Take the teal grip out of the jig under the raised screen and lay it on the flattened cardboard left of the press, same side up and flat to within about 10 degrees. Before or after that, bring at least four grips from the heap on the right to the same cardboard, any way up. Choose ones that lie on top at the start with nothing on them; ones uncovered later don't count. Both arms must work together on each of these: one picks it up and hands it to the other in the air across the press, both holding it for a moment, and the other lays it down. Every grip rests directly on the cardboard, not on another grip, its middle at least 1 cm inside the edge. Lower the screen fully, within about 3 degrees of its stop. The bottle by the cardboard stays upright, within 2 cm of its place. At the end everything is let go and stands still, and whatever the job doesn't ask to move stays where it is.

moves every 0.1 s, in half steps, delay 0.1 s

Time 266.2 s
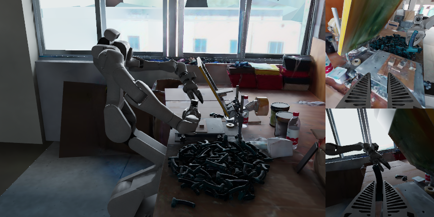C520 R545662692511512599598516488017e467612580 L561670743533549419409495460045e450611820 E500533

L473468432485522489500e520500496
L476470442487520491500
L480466442487520489500
L479468434485520489500
L482470436485520489500e531508489
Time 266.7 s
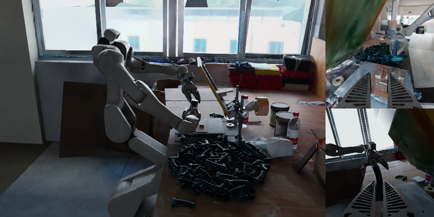C520 R545662692511512599598516488017e467612580 L554664727521536409403499477045e454614818 E500533

L484470437485520487500e539506488
L486468439487520487500
L488468439487520487500
L489472435487520487500
L489472431485520487500e554516473
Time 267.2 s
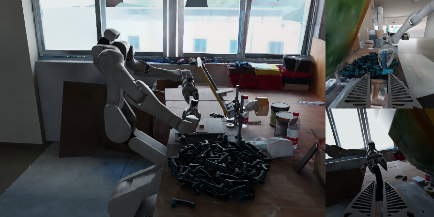C520 R545662692511512599598516488017e467612580 L548659711506524403400506495045e462619813 E500533

L491474435485518489500e556506474
L503476466491510493500
L503478472495506494500
L497486466496506496500
L494490464496508496500e527492491
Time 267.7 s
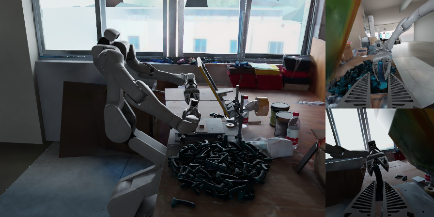C520 R545662692511512599598516488017e467612580 L547655699497516401401512505045e471621809 E500533

L497492470496506496500e530484495
L506488483
L503488488498502498500
L497492486
L497496486498504498500e518486498
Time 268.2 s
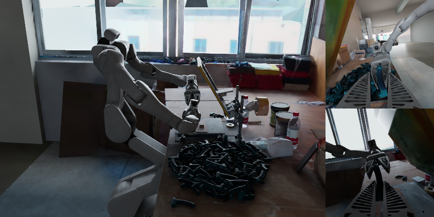C520 R545662692511512599598516488017e467612580 L546654693494513401401514508045e476620807 E500533

L497496486e520484498
L507490491
L503492492498502498500
L497496494498502500493
L498496498500500500493e512482503
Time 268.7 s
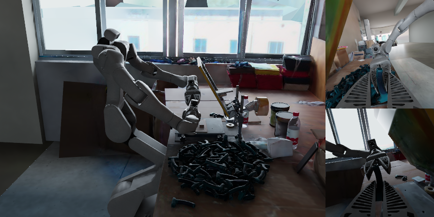C520 R545662692511512599598516488017e467612580 L546654690492512401402515510043e478619806 E500533

L498498500500500500486e513478507
L504494504500500498486
L504494502500500500486
L498500500500502500487
L498500500500500500489
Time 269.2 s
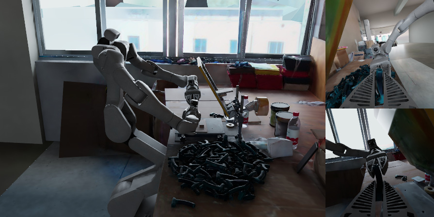C520 R545662692511512599598516488017e467612580 L545653690492512401402515510018e480617807 E500533

L500500500500500500490
L500500500500500500494
L500500500500500500494
L498500500500500500494
hold
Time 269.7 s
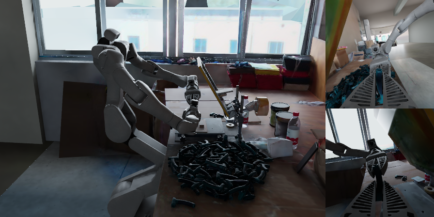C520 R546662692511512599598516487017e467612580 L545653690492512401402515510017e480616807 E500533

R498500500500500500516
R498500500500500500516
R498498482490500501514 L503506530510500501490
R500498462478498500500 L506514558520498502490
R504496457478498500500 L508510561520496502490
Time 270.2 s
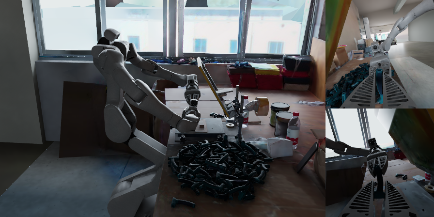C520 R544662690510516598598516488031e466610579 L545655693492517402402514511017e479614808 E500533

R510494459476500498500 L506512564524496502490e493434529
R508500459470498499500 L507516570528498501490e493428529
R513494465474498499500 L512508561524498500490
R515496466474498499500 L510510559526496501490
R514502462470498501500 L505522568530496503490
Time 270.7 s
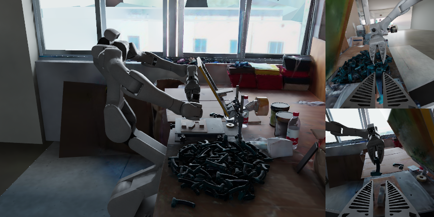C520 R545662682507537592598513487031e465600575 L547658708494536407401510511017e477600815 E500533

R517498468476498500500 L508516560526498499490
R519498468474498499500 L508514558526498499490
R519502466470498499500 L509518565528496501490
R518498474476498498500 L508514558524496502490
R522500476474496499500 L508516558526496501490
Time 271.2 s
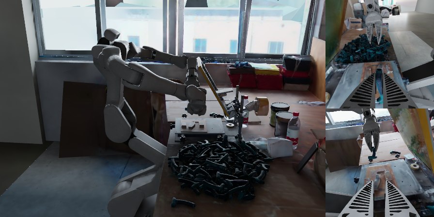C520 R549663673506558581599510486031e468592574 L548663723495557418401506510017e474590818 E500533

R523506472470496501500 L507522566530498501490
R524502478474498501500 L508516556524498500490
R526504475474498499500 L507518554524496500490
R527508471470496499500e540480522 L504528564528496501490
R524504478474496501500e536486522 L503522554524498502490
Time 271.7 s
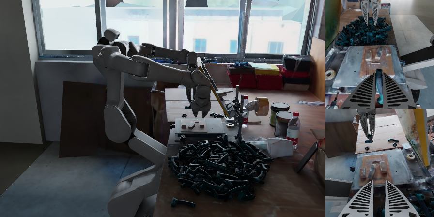C520 R555665667504575566599507487031e475585577 L549669738496574433400503509017e473584818 E500533

R522510480474498501500 L505524552524498502490
R522520474470498501500 L504532558528496501490
R522512480474498501500 L503524546524496502490
R518516480474496501500 L503528546524498502490
R518522474470496499500 L505538554528498501490
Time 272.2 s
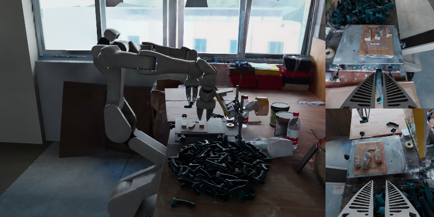C520 R560668662502588547599505488031e485580584 L550676752497587451400500507017e473583818 E500533

R516518478474498499500 L504530540522498502490
R514520481474498499500 L504532536522496502490
R516528474470496499500 L507538548528496499490
R512522481474496501500 L508530535522498500490
R508522483474498501500 L507534529522498500490
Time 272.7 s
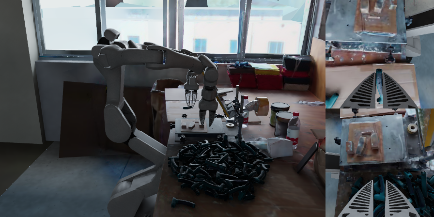C520 R562675657500597525599502490031e493576593 L549688764495596473400496504017e477583817 E500533

R510526479472498499500 L511538531526496499490
R508524483474496499500 L506536523522498500490
R509524485482498498500 L512526515514500499490
R507524485488500499500 L507526509510498499490
R502524484492500501500 L501526508506498499490
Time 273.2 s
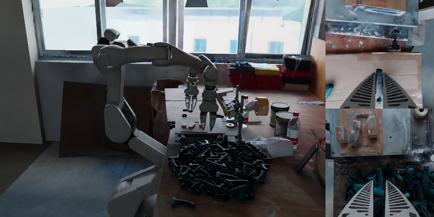C520 R564681653500600507600500492031e499575602 L550698771495599490400495501016e482585815 E500533

R501522488494500501500 L501522506504500500490
R501518490 L499520508506500499490e512492495
R501516488496500498500 L501518506e512488495
R503514488 L516498502
R501512490494500501500 L513502505502498498490
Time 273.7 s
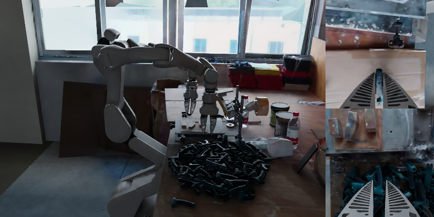C520 R564685652500600503600500492031e500577603 L549703773494600494400494501016e485585813 E500533

R501512490 L501510506
R501512490 L502512504504500500490
R499510490 L502508504
R499506494 L500504502e508490497
R501504494 Le506488497
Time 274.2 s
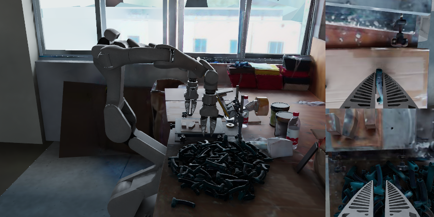C520 R564687651500600501600500492031e501578604 L549706774494600496400494501016e486585813 E500533

R501502494 L512490501
R501502494 L508494499
R502502496
hold
hold
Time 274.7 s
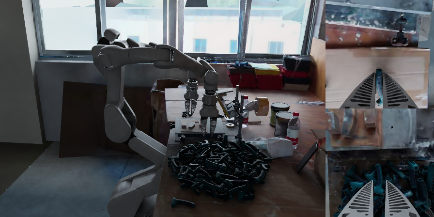C520 R564687650500600501600500492031e501578604 L549705774495600496400495501016e486584813 E500533

hold
hold
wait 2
R502530498498502498500 L500500500500500500519
R504558498498504498500 L500500500500500500519
R496558500 L500500500500500500515
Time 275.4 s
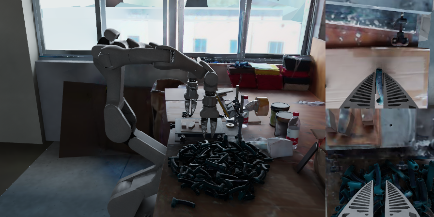C520 R565690649501600500600499491031e501579604 L549705774495600496400495501025e486584813 E500533

R496544502
R498528504
R498518504 L500498500e506484497
R498510504 Le508482497
R497508506 L518486500
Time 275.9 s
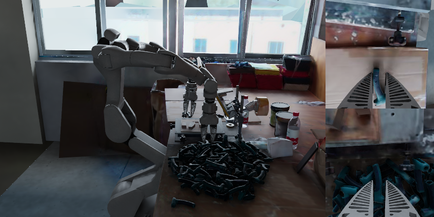C520 R565698649501600499599499490031e501585606 L548706774494600496400494501033e487583812 E500533

R497506506500498502493
R497506506500498502493 L492506501
R492506505500500502486 L496504500
R494502505500500500487 L500500500
R496480504500500500489 L500470500e500472502
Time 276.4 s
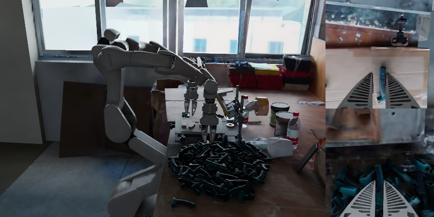C520 R565699649501600499600499490019e501585606 L549705774495600496400495501033e487581813 E500533

R498460502500500502490 L500440500e492460505
R504420500500500500493 L518394498
R506392499 L510380499
R506424497 L508424503
R508466499e497490494 L512466501
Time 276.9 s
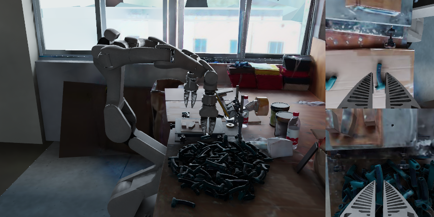C520 R564686649500600499600500491018e501578605 L549688774494600496400494501033e485573814 E500533

R502490502e500506498 L500496500
L496502500
hold
hold
hold
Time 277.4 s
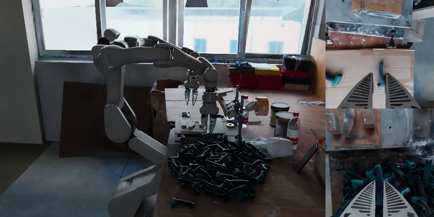C520 R564684649500600499600500491018e501577604 L550685774495600496400495501033e484572814 E500533

hold
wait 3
R493488513512502499490 L499484474490500499512
R485478528524502500490 L501470446478502500512
R486482521522502500490 L506472457482502498507
R490482521524502498490 L506474459478502496500
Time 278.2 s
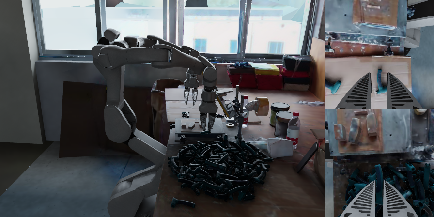C520 R563681653501600508599500490018e498577599 L549682767494599487400494501043e482571815 E500533

R485478532534502499490 L504468443468502497500
R481478532538502498490 L506466439466502497500
R481480530538502498490 L504468439466502497500
R479482534538502500490 L504470437464504498500
R479482534538504500490 L504470437464504498500
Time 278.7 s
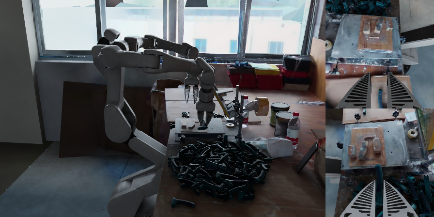C520 R559674661503593537599501489018e487581587 L549674751495591459400496505044e478570817 E500533

R479484536538504498490 L502472438464502498500
R479484536540504498490 L502474436463502496500
R479486536540502498490 L500476436464504498500
R479488536538502498490 L498478436464504500500
R480488538538504500490 L497480432464504498500
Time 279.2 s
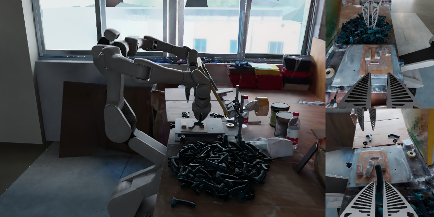C520 R555669670505576565599503488018e476590578 L549665734495573431400500508044e477573817 E500533

R481488536538504500490 L497482430464504498500
R483488536538504498490e465552491 L495484430464504498500
R484490538538504498490e468554497 L495486430464504500500
R476502537538504502490 L493486426462504500500
R479500536538502500490 L493488426464504498500
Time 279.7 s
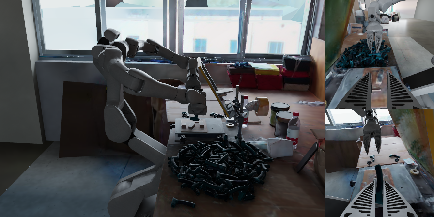C520 R551664680508550586599506487018e467600576 L549659717494546411401505510044e483580815 E500533

R484494538536502498490 L489492429466504499500e543542470
R483496536532502499490 L490494437470502499500e541542468
R487498527524502500490 L499488452476502496500
R488500521518502500490 L498492460484502498500
R492498519516500500490 L493500467490502501500
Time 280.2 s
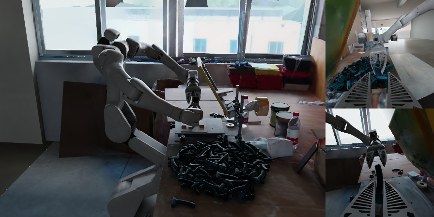C520 R547663688510526596599508487018e465610578 L547656702493522403401509510044e492589809 E500533

R493498515514500501490 L495498470492502501500
R495498513510502501490 L498498476492502499500
R497498510508502499490 L498498480494500499500
R499496510508500499490 L498498484496500498500
R501496508508500499490 L496496484496502498500
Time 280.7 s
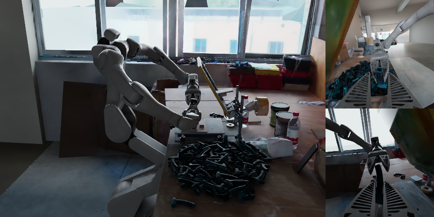C520 R546663691510517598599509488018e464614580 L547655696492516402401509510044e494593806 E500533

R499498508508502499490 L498496484494502501500
R499498508508502499490 L498496484
R501498506 L497500488
R502496504 L499498494498500498493
R502496502 L500500496498500498493
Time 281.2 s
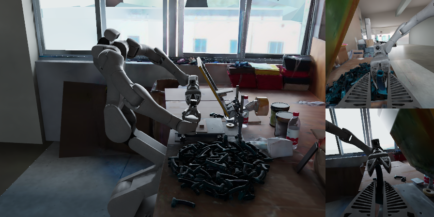C520 R545663692511513599599509488018e464617581 L546655694491513401401509510042e495595805 E500533

L500500498500500498486
L500498498500500500486
L500498498500500500486
L502500500500500498487
L500500500500500498489
